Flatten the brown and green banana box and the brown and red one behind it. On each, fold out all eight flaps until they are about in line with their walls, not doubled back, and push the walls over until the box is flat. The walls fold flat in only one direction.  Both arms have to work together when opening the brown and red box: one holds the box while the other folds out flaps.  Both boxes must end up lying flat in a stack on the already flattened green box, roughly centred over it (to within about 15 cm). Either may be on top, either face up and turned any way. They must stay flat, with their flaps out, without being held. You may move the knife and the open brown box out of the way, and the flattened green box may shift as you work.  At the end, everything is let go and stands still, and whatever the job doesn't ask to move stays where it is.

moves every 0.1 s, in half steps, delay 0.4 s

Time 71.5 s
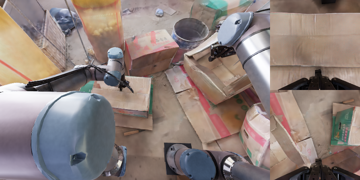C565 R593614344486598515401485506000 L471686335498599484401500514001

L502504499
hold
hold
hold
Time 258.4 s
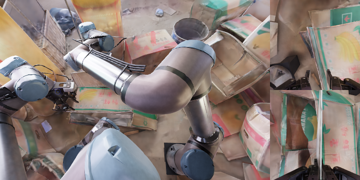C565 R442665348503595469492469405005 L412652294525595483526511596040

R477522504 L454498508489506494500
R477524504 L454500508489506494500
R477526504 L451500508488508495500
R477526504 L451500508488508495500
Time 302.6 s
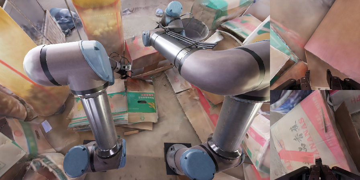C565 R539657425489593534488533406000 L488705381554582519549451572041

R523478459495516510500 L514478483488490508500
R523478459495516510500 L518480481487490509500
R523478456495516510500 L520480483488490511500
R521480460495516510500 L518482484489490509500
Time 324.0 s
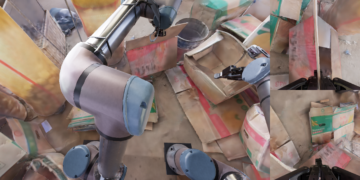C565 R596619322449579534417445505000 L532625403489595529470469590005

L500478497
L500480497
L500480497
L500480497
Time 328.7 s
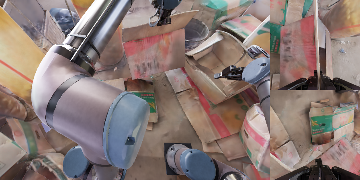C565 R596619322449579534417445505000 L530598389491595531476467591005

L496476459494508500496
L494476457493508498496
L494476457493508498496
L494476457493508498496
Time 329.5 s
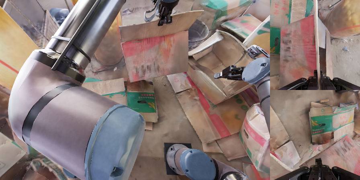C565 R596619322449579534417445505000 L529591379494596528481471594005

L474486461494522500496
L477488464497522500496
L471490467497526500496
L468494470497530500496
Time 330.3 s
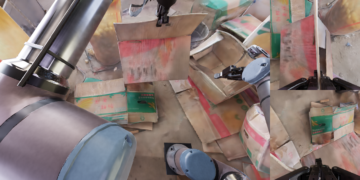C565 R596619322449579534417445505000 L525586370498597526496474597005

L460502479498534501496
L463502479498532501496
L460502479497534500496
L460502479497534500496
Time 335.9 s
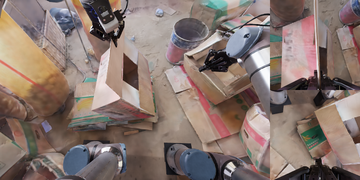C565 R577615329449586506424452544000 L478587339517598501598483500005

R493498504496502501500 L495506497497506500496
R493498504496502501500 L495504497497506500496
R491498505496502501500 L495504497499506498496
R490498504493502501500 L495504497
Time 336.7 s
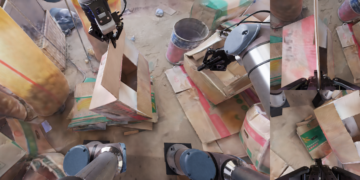C565 R575614330449586504425454547000 L477587338517598500598483495005

L500504500
L500504500
hold
hold
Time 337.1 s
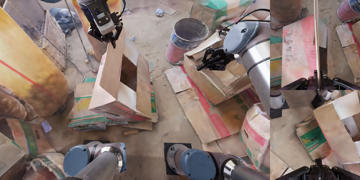C565 R574614330449586502425455549000 L476587337517599500598483494005

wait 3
L510506499
L518512500499500498496
L526516499
L530518498
L533516498
L530516498500500497496
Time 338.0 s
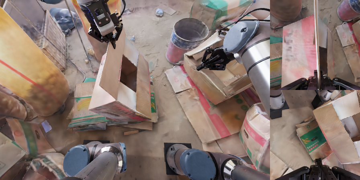C565 R574614330449586502425455549000 L477588337517599500598483494005

L530514498
L527514498
L520510498
L514512498
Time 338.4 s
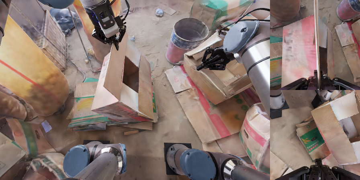C565 R574614330449586502425455549000 L480590337518598499598482494005

L509512498
L504514499
L504514499
L503512500
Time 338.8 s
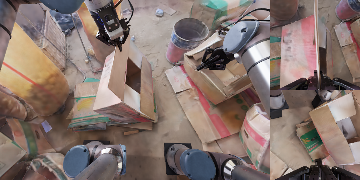C565 R574614330449586502425455549000 L483592337519598500598481494005

L502512499
L502510499
L502508499
L502508499
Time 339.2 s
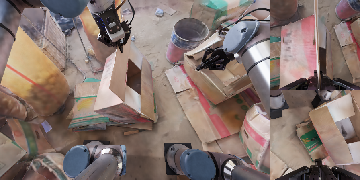C565 R574614330449586502425455549000 L483594337519598499598481494005

L502506499
L502506499
L502506499
L502506499
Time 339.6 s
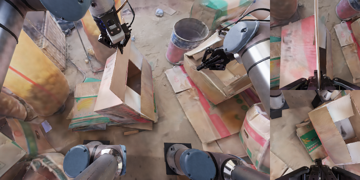C565 R574614330449586502425455549000 L483595337519598499598481494005

L502506499
L502506499
L502506499
L502506499
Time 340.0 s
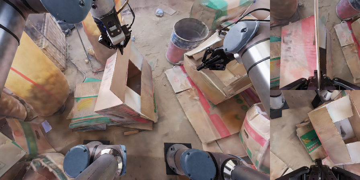C565 R574614330449586502425455549000 L483596337519598499598481494005

L502506499
L502506499
hold
hold
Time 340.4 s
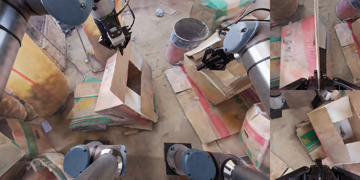C565 R574614330449586502425455549000 L483597337519598499598481494005

hold
hold
hold
hold
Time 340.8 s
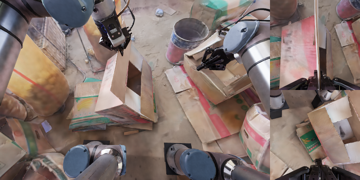C565 R574614330449586502425455549000 L483598337519598500598481494005

L502502499
L502504499
L500504500
L500504500
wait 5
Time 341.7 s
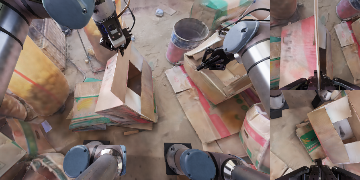C565 R574614330449586502425455549000 L484598337519598500598481494005

hold
R489504502
R477508501500500497500
R466512501
R459514499500500494500
R456516499
R453516498
R453516498500500494500
R459514499
R459514499
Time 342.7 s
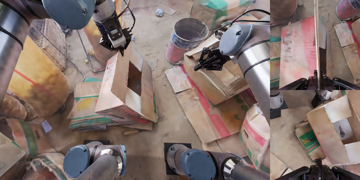C565 R570615330450587502425456549000 L484598337519598500598481494005

R459514499499500496500
R456516499499500496500
R455516497498500494500
R453516498499500493500
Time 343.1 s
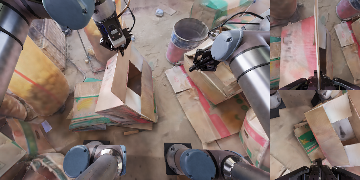C565 R565617330452588502424457549000 L484598337519598500598481494005

R453516498499500493500
R453516498500500494500
R459514499
R459514499499500496500
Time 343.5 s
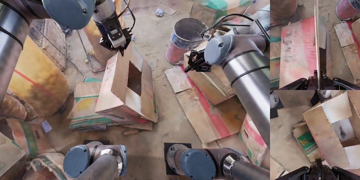C565 R560619330454589502423459549000 L484598337519598500598481494005

R459514499
R456516499499500496500
R455516497500500494500
R453518498500500494500
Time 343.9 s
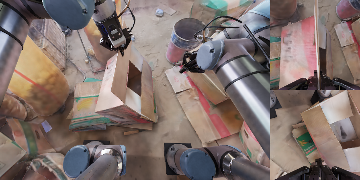C565 R555620330456590502422461549000 L484598337519598500598481494005

R453516498499500493500
R453516498499500493500
R460514497
R460514497
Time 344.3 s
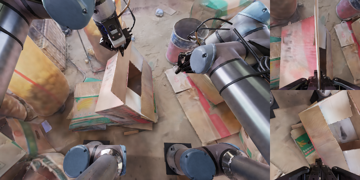C565 R549622330458591502422462549000 L484598337519598500598481494005

R459514499499500496500
R456516499
R455516497499500496500
R453518498500500494500
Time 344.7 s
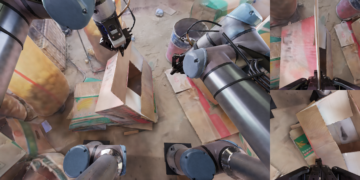C565 R544624330460592501421465550000 L484598337519598500598481494005

R453518498500500494500
R453518498500500494500
R459516499
R459516499499500496500
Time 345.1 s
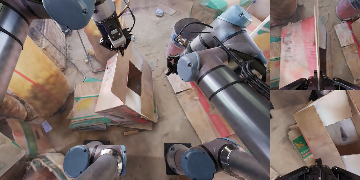C565 R539625330461592501420466550000 L484598337519598500598481494005

R459516499498500494500
R456516499498500494500
R455516497498500494500
R453518498
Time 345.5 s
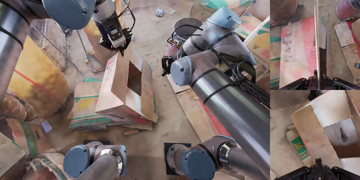C565 R534627330463593502420467550000 L484598337519598500598481494005

R453518498500500494500
R453518498
R460516497500500494500
R460516497
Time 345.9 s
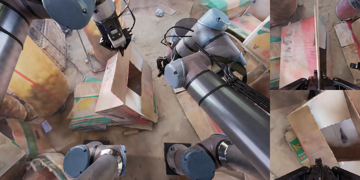C565 R528629330465594501419470550000 L484598337519598500598481494005

R459516499498500494500
R456516499
R455518500498500494500
R453516501
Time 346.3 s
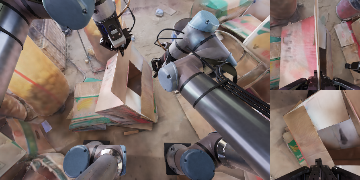C565 R523630330467594501418471550000 L484598337519598500598481494005

R453514501500500494500
R455514500
R459512499500500494500
R460512500
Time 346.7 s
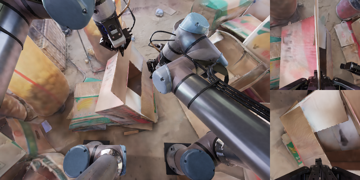C565 R518633329469595500418473550000 L484598337519598500598481494005

R463510500
R466510501500500497500
R469510501500500497500
R472508501
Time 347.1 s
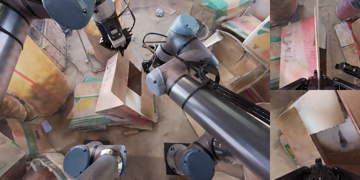C565 R513634329471596500417475550000 L484598337519598500598481494005

R474508501500500497500
R476506500
R479506500500500497500
R480506502
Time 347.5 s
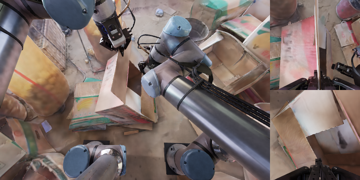C565 R509635329472596500417476551000 L484598337519598500598481494005

R482504500
R483504502
R484504500500498497500
R487504501
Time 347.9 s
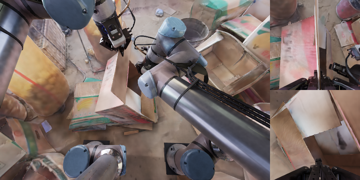C565 R507636329473596500417477551000 L484598337519598500598481494005

R487504501
R490502501
R490502501
R492502499
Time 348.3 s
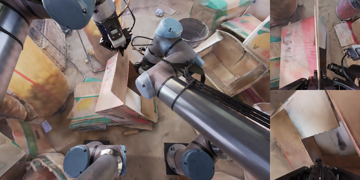C565 R505637329474597500417478550000 L484598337519598500598481494005

R492502499
R492502499
R490502501
R490502501
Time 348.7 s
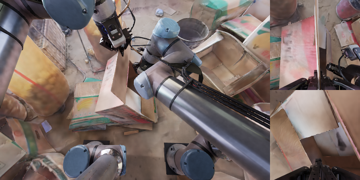C565 R504637329475597500416478550000 L484598337519598500598481494005

R490502501500500497500
R490502501
R490502501
R493502501
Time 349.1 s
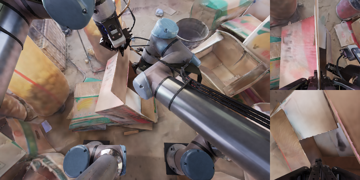C565 R503637329475597499416478550000 L484598337519598500598481494005

R496502501
hold
hold
hold
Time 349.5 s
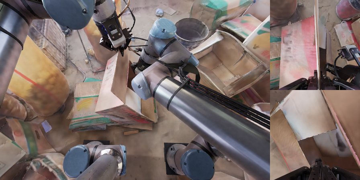C565 R502638329476597500416479550000 L484598337519598500598481494005

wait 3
R495508491500502506500
R491516484499502508500
R490522479499504511500
R489532481498502510500
R490538485498502507500
R489542491
R490548495
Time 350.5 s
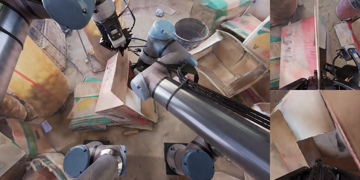C565 R501639329474597500417478551000 L484598337519598500598481494005

R489550496
R492544497
R490544498
R490544498
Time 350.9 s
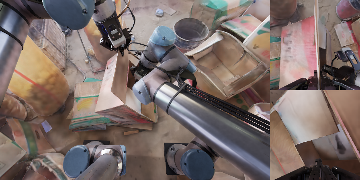C565 R499643327471596499418476551000 L484598337519598500598481494005

R490546498
R490548498
R490550498
R493544498
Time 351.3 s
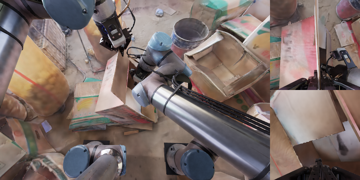C565 R498648327471596499418476551000 L484598337519598500598481494005

R506536498
R520528498
R533524498
R536518498
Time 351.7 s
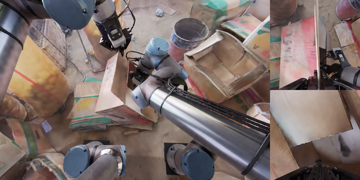C565 R497654327471596499418476551000 L484598337519598500598481494005

R538508498
R541496498
R544488499
R546484497
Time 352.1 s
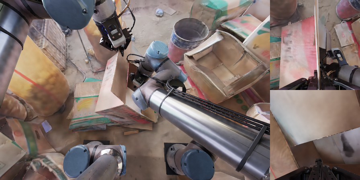C565 R499657327471596499418476551000 L484598337519598500598481494005

R547480499
R548480498
R550482496
R548482498
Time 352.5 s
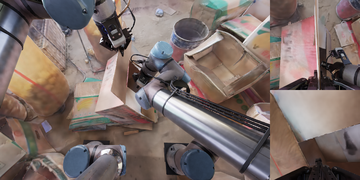C565 R503656327471596499418475551000 L484598337519598500598481494005

R550486496
R551488498
R551490498
R551494498
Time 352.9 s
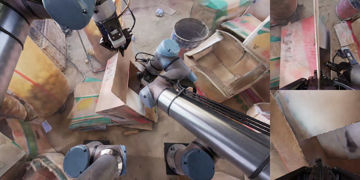C565 R508654327471596499418475551000 L484598337519598500598481494005

R553494496
R553496496
R553496496
R551496498
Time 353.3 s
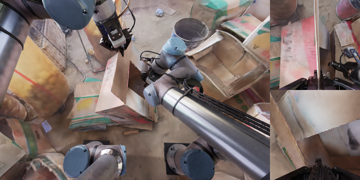C565 R514652327471596499418476551000 L484598337519598500598481494005

R550500496
R550504496
R550508496
R550512496
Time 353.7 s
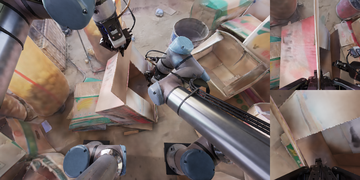C565 R520652327471596499418476551000 L484598337519598500598481494005

R551512498
R551514498
R553516496
R550516496
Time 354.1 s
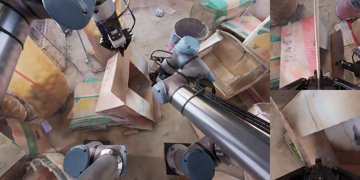C565 R526652327471596499418475551000 L484598337519598500598481494005

R549518495
R547520496
R546524497
R546526497
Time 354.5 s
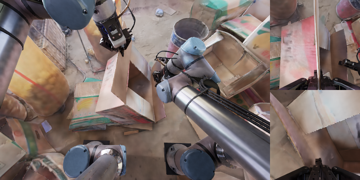C565 R531653327471596499418476551000 L484598337519598500598481494005

R546528497
R546528497
R544528496
R543526497
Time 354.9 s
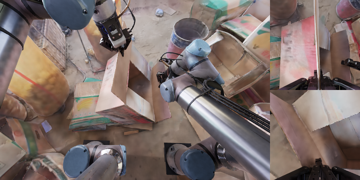C565 R537655326471596499418476551000 L484598337519598500598481494005

R530510501503500500500
R518492503507502502500
R507476505510502502500
R500464506510502502500
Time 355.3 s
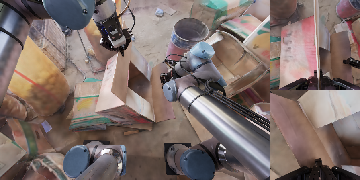C565 R542658326471596499418476551000 L484598337519598500598481494005

R498458507510502502500
R485468508513504502500
R472476511514504504500
R464484513515504502500
